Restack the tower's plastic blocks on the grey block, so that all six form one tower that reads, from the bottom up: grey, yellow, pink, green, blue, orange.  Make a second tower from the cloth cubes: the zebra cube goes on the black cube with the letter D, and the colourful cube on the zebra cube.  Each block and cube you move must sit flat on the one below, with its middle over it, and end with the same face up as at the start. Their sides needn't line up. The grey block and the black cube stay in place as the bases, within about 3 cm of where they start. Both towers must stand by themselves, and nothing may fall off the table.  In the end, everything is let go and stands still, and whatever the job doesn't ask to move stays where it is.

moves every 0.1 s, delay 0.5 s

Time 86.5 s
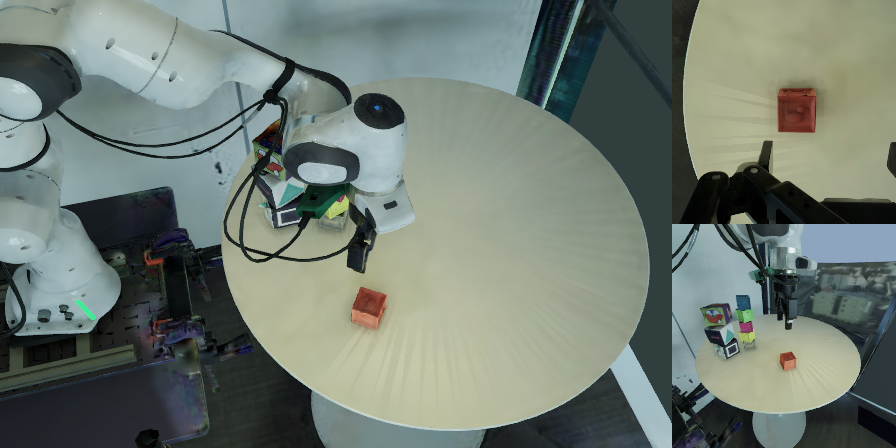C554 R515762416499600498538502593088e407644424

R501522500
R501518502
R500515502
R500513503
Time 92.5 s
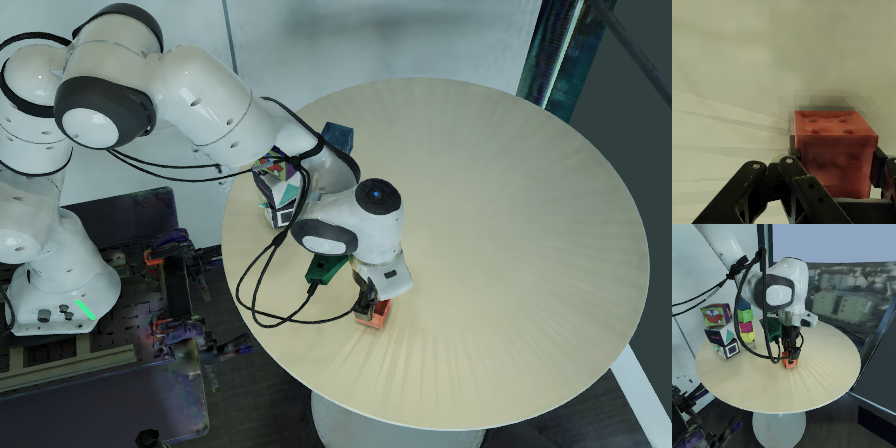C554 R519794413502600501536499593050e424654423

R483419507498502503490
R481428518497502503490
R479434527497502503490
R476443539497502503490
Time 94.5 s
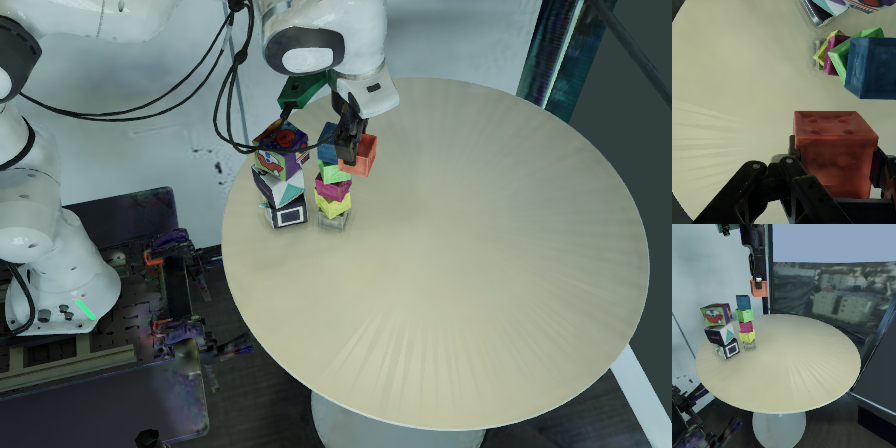C554 R508726454502600503533497595050e390639427

R484492518497504502490
R486492512497504502490
R488497506497504502490
R490501501497503502490
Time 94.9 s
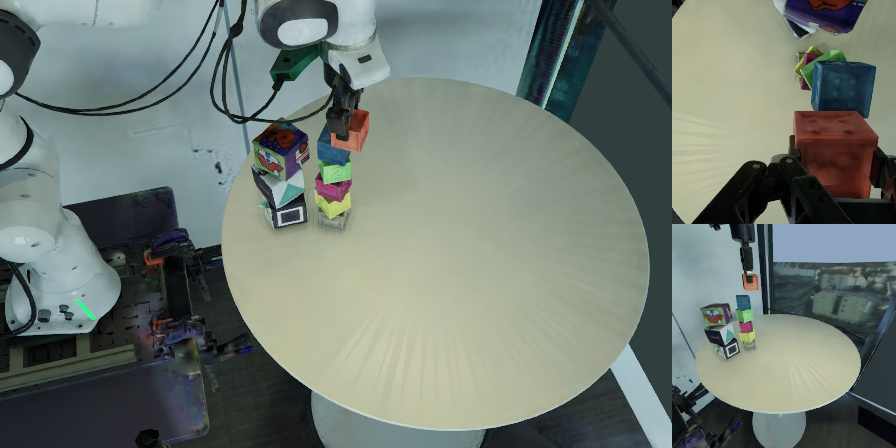C554 R505723464502600503532497595050e389638428

R491503499497503502490
R491506499497503502490
R491508500497503502490
R491509500497504502490
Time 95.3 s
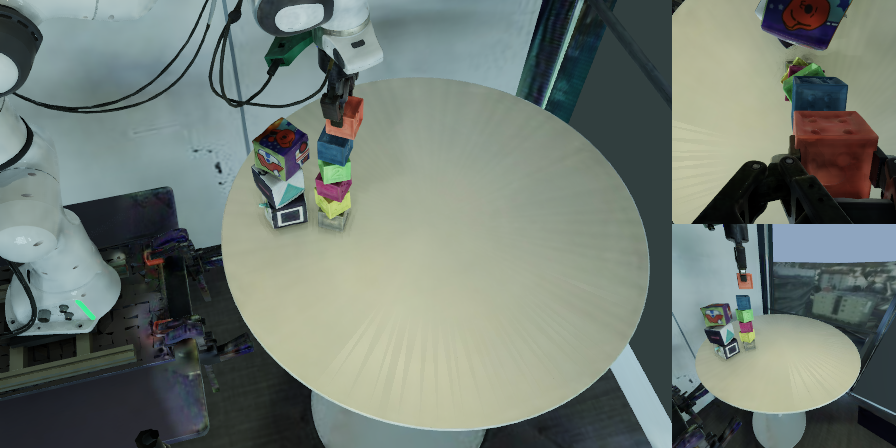C554 R503722470502600503533497594050e389638429

R492509500497504501490
R493506499497503501490
R495504498497503500490
R496502498498503500490
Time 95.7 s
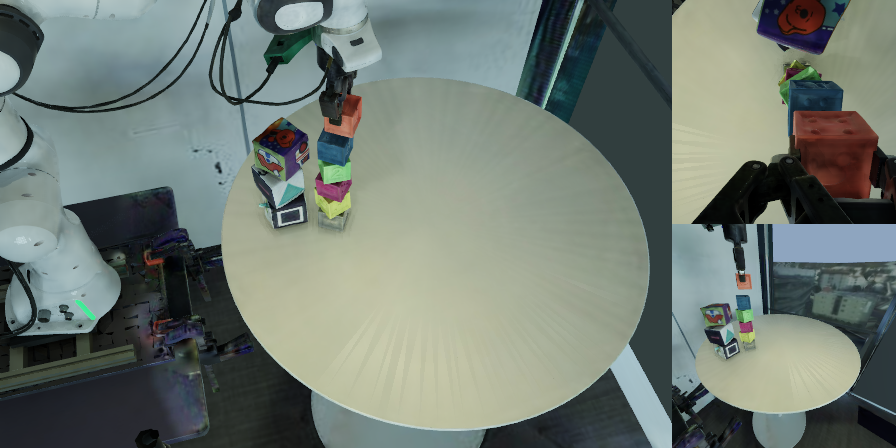C554 R502723471501600503532497595050e389638429

R496501497498503499490
R496501497498503499490
R496501497498503499490
R497500497498503499490
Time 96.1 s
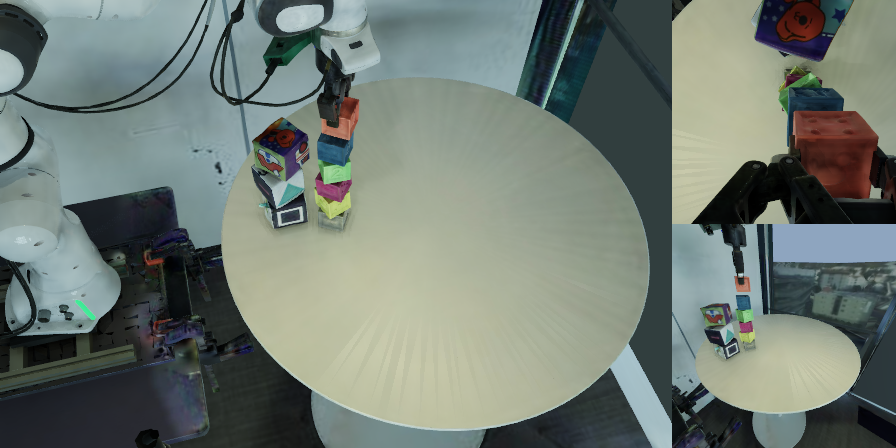C554 R501725472499600502533498594050e389639429

R497499497
R498498496
R498498496
R499498497
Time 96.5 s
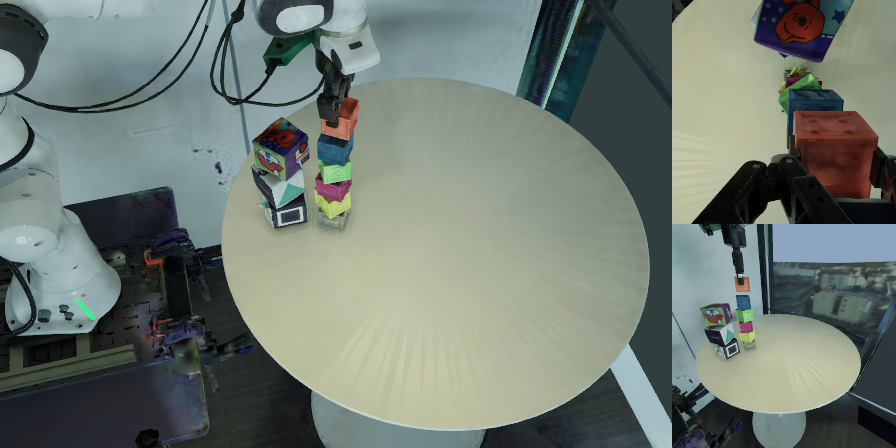C554 R501726472499600502534499594050e389639429

R499499498
hold
hold
hold
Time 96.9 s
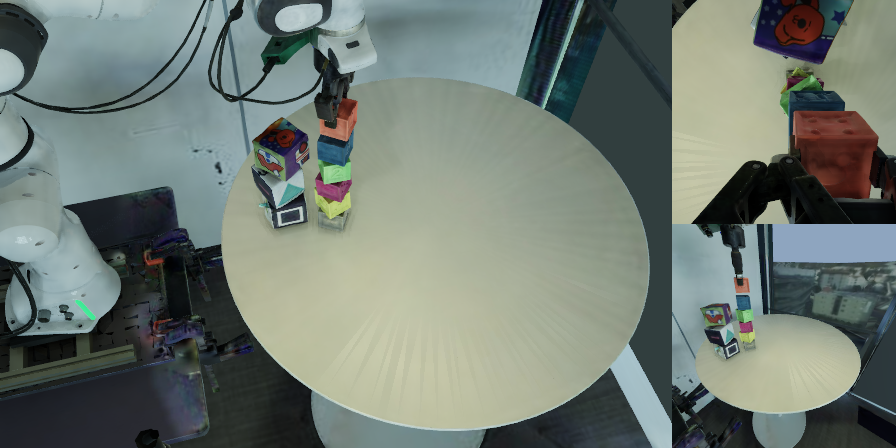C554 R500726472500600500536500593050e389638429

hold
R500505502
R500510503
R500514503
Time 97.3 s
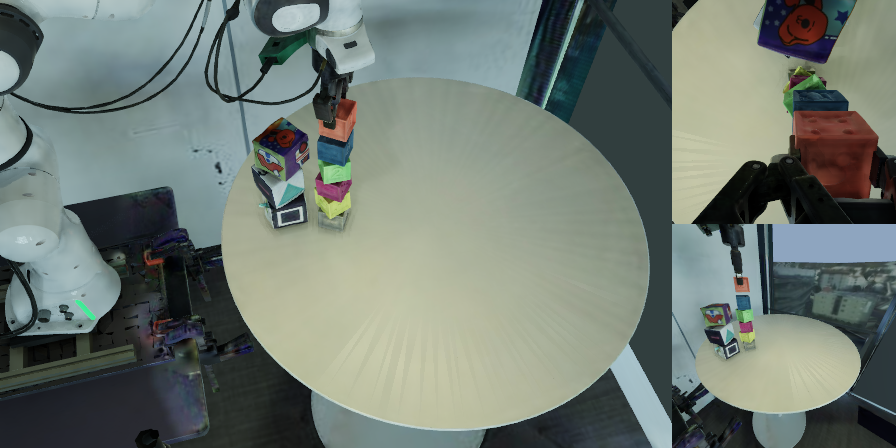C554 R500726471500600500536500593050e388638429

R500516502
R501514502
R502512501
R502509502
R503507502
R503505502500500501538
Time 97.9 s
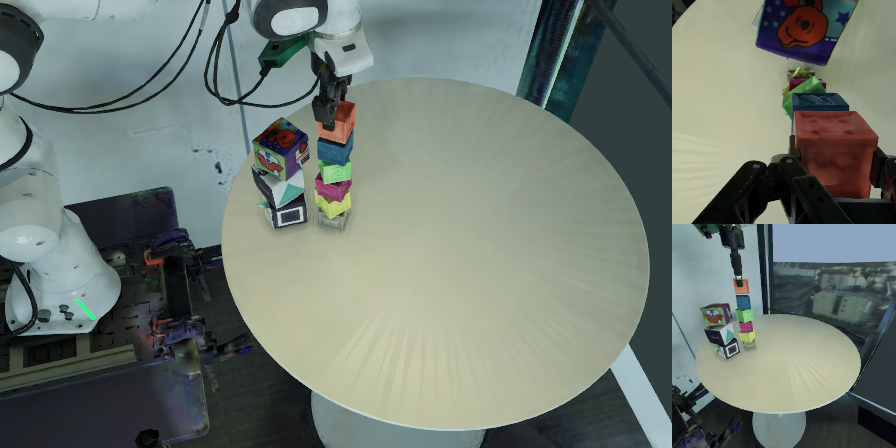C554 R499728472500600500535500594050e388638429

R503504502500500501538
R503504502500500501538
R503504502500500501531
R503504502500500501522
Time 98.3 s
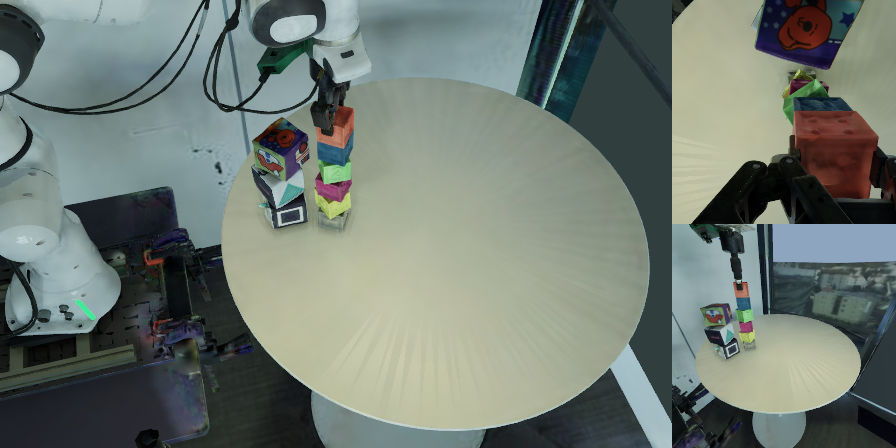C554 R499731472501600500535500594050e388638429

R503503502500500501513
R503502502
R503500502
R503498502
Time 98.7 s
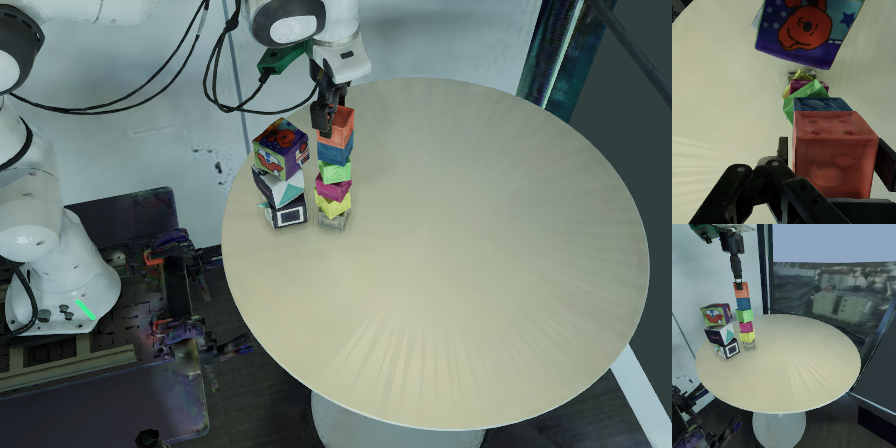C554 R499731472500600500535500594074e388638429

R503497502
R502497501
hold
hold
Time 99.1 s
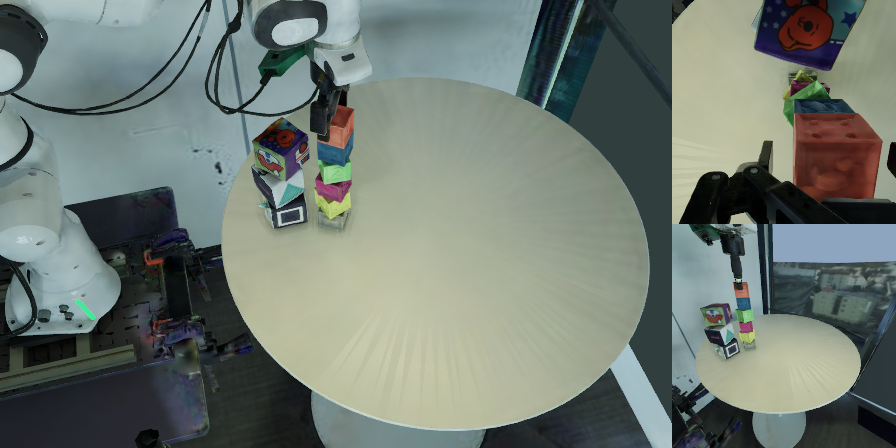C554 R499732472500600500535500594088e389638429

R498500500
R495491498
R493482498
R493468497
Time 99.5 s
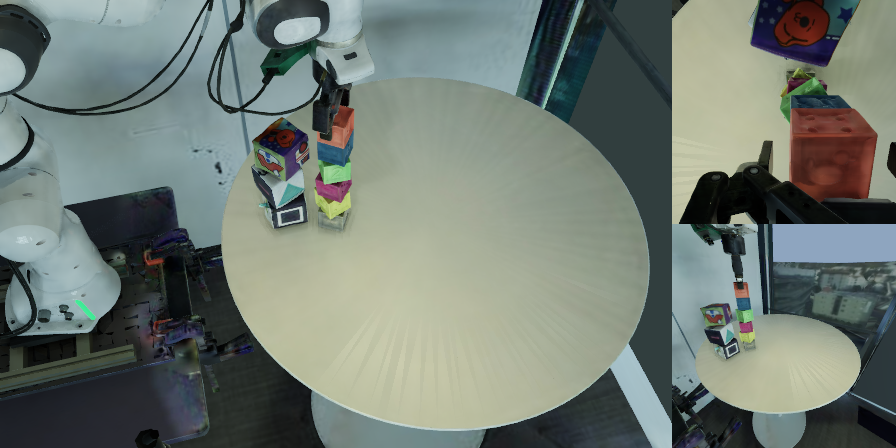C554 R500731472500600500535500594088e390639430

R492456497
R492443497
R492434497
R493438497
R493444498
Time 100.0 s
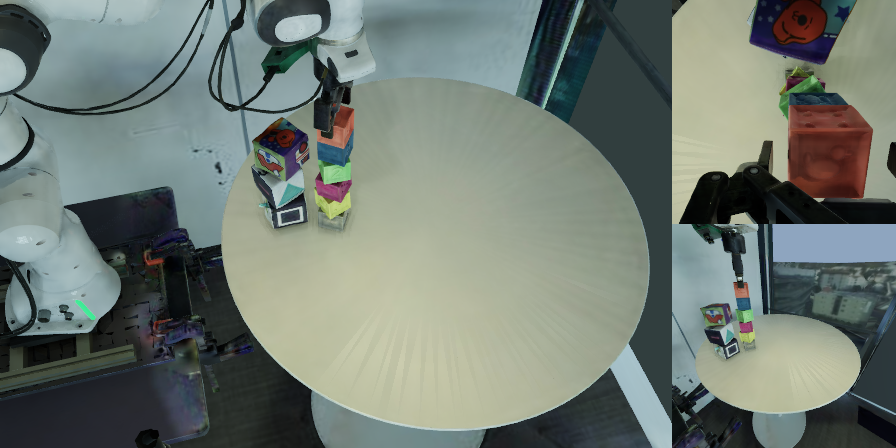C554 R500729472500600500535500594088e389638429

R494465498
R495482498
R495494498
R495500498
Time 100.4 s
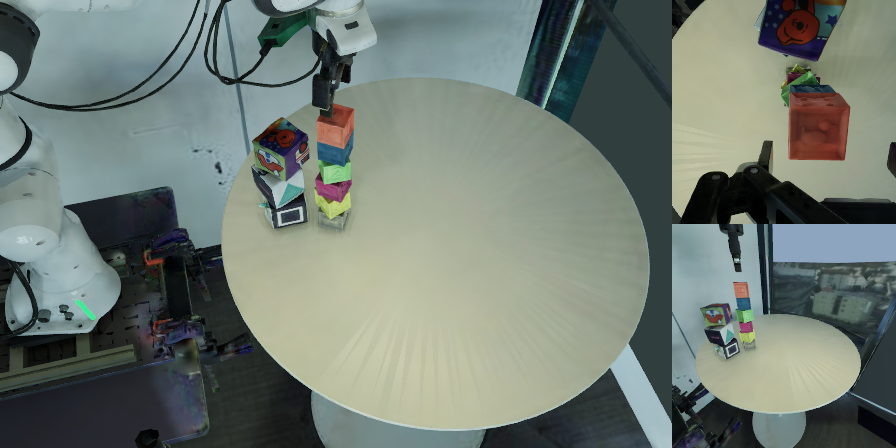C554 R500712472501600500535500594088e387638429

R495500498
R496500499
R498499499
R499499500
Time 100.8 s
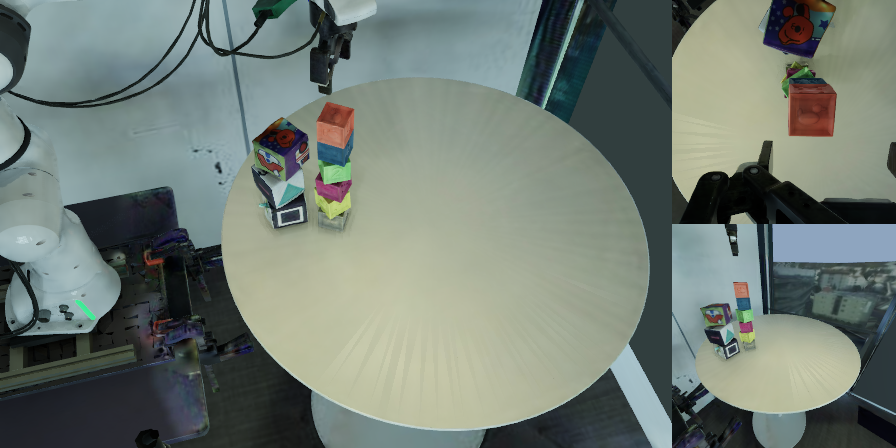C554 R500703472501600500535499594088e386638429

hold
hold
hold
hold
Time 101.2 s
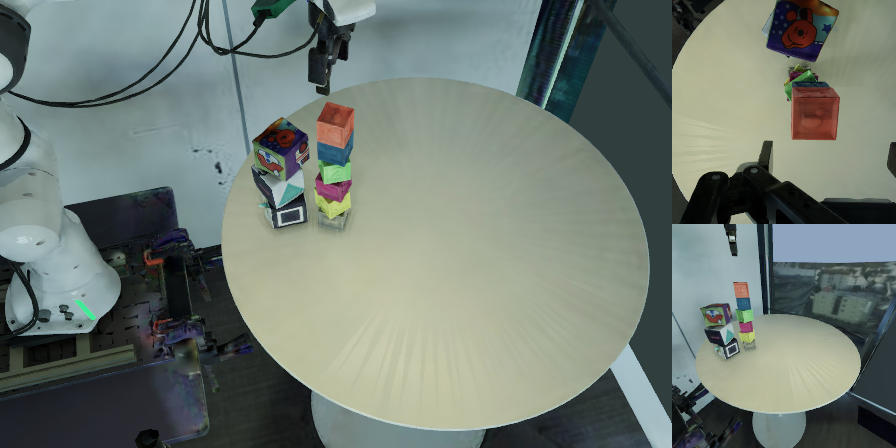C554 R499703472500600500535500594088e386638429

hold
hold
hold
hold
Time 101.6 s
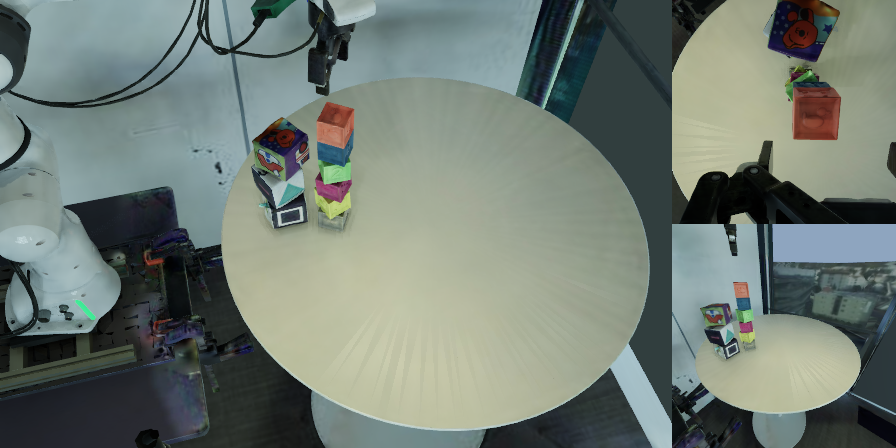C554 R499703472500600500535500594088e386638429

hold
hold
hold
hold
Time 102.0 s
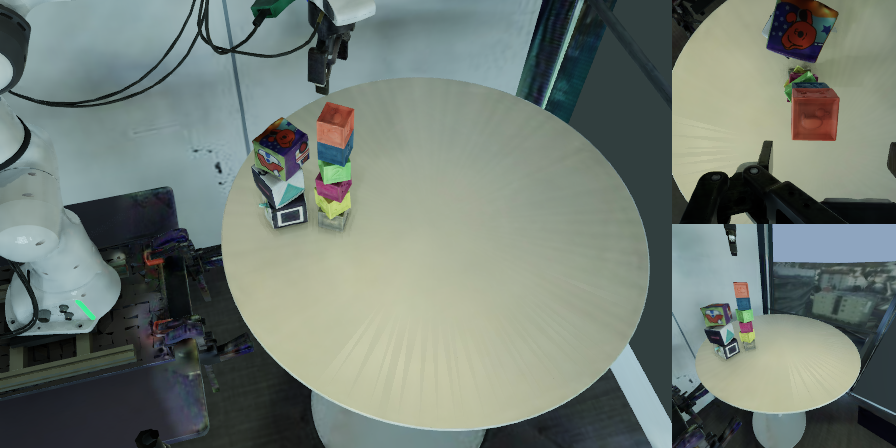C554 R499703472500600500535500594088e386638429

hold
hold
hold
hold
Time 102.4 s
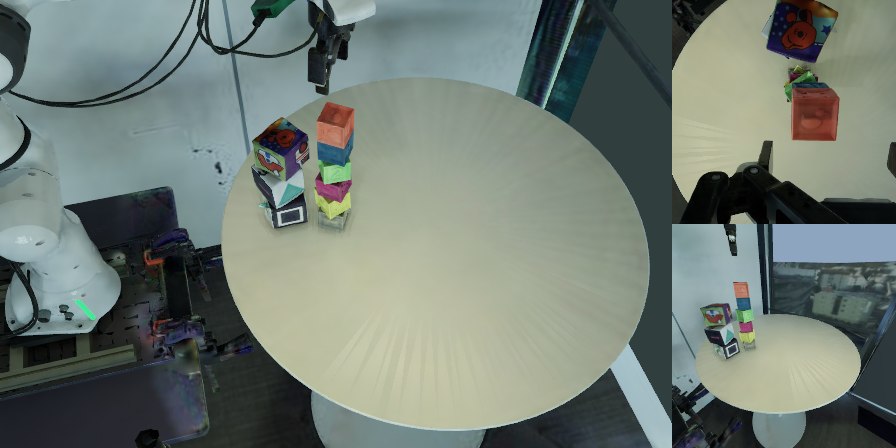C554 R499703472500600500535500593088e386638429

hold
hold
hold
hold
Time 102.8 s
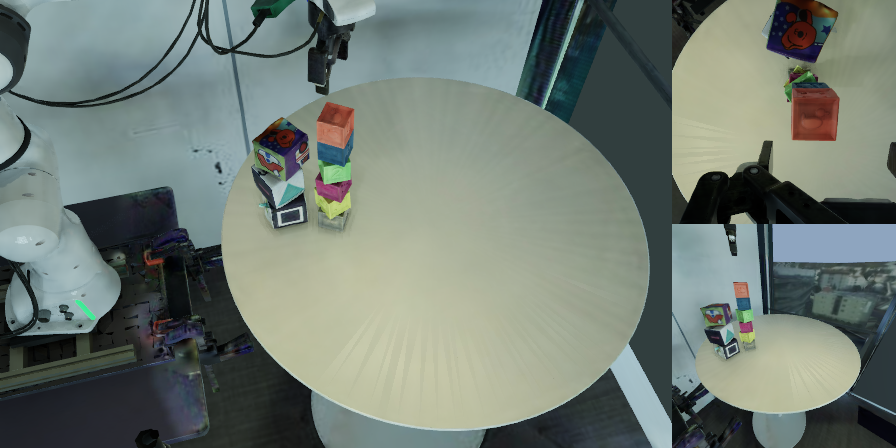C554 R499703472500600500535500593088e386638429

done
